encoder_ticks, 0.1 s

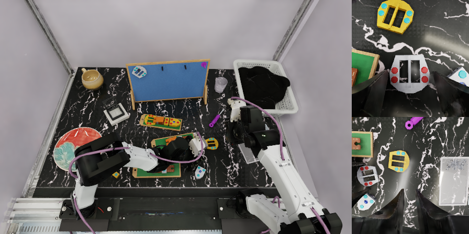R joints 9 59 49 -41 -4 -5, 254 -255 157, 61 17 -77, 26 -96 0, 14. L joints -62 115 53 30 3 2, 221 -130 19, 35 -77 -53, -91 -41 0, 69. Camera -124 -21 889, 54 -2 -84, 0 -100 2
2153,2717,2600,1580,2003,1996,14,1342,3355,2652,2387,2080,2066,69

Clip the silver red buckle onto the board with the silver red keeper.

2153,2717,2600,1580,2003,1996,14,1341,3361,2652,2400,2081,2064,69
